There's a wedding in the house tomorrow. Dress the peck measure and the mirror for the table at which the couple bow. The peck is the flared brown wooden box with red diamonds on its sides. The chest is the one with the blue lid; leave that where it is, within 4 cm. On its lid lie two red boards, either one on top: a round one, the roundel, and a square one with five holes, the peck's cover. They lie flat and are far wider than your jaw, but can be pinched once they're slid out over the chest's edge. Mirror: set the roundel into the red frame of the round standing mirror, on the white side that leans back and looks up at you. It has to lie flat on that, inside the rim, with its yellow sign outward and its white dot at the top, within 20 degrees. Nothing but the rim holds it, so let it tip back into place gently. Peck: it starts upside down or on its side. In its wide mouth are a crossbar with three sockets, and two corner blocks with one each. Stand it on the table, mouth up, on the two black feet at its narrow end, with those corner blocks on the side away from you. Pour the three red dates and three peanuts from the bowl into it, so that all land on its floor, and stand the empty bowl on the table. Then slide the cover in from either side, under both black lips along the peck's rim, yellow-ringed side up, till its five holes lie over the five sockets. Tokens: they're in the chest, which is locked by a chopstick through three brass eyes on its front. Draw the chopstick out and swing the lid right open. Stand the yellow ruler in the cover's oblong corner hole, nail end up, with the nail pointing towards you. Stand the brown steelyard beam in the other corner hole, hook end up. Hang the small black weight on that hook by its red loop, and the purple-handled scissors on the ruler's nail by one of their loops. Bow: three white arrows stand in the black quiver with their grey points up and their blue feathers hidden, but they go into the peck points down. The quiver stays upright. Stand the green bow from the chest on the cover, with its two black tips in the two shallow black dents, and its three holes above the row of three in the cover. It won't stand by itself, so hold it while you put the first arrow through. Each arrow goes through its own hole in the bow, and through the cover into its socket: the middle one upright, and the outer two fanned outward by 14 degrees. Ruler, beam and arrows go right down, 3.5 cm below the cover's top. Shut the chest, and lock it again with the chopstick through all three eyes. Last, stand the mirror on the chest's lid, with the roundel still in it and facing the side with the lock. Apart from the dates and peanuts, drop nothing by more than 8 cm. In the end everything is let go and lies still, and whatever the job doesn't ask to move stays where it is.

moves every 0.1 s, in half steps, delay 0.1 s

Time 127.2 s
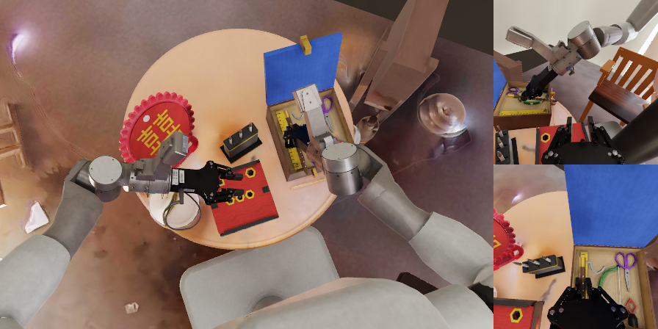C576 R525756332469574559593510536010e604691239 L496728291596527497505472404028e408665228

R469452453530488522491
R470454449528490521491
R467452450528490521491
R467450450529488524491
R469450451529488524491
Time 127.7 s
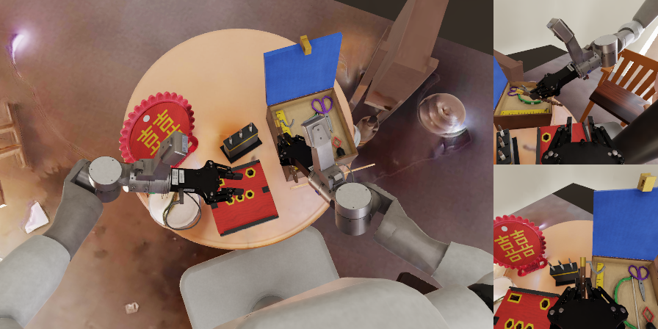C576 R518745322453552571587516546010e612687231 L496728292596527498506472404028e408665228

R471452451530488522491 Le500490508
R469454451528488521491 Le499490510
R469456451528490521491
R471454453530490522491
R469454453530490522491
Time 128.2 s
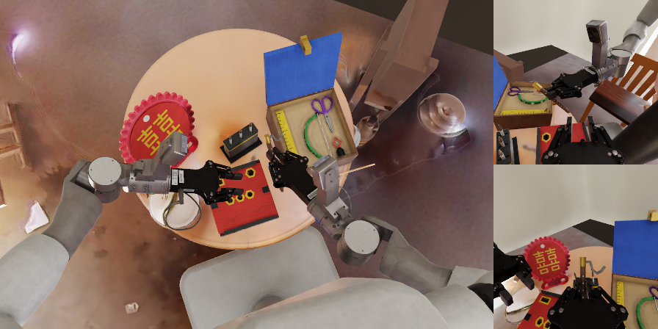C576 R510731309437518576578519560010e615684224 L496728292596526498506472404028e408664229

R472458458526490521491
R474464463522492518491
R480468472519494513491
R487480486510496509491
R490480491508496508491
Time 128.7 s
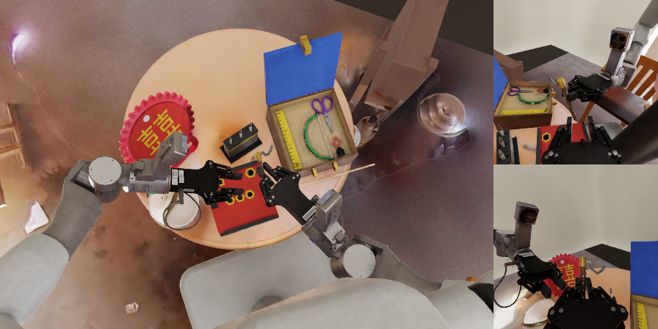C576 R505724300432498573571518568010e612686222 L496728292596526498506472404028e408664229

R488476489510496509491
R487478486513496507491 Le500490508
R490482491511498507491 Le499490510
R491484494509498506491
R493482494507498506491
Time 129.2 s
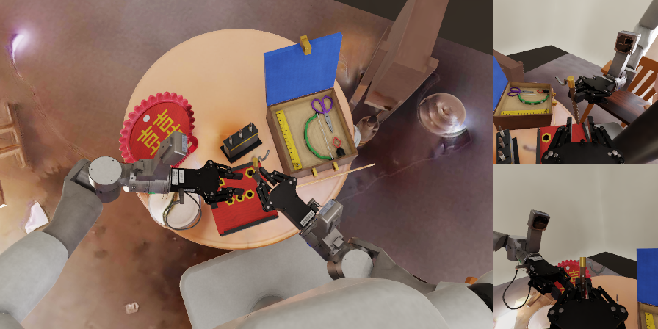C576 R503721297430488571569517571010e610687221 L496728292596526498506472404028e408663230

R493482494507498506491
R491482494507498506491
R491486494507498506491
R494488499505498503491
R498492501
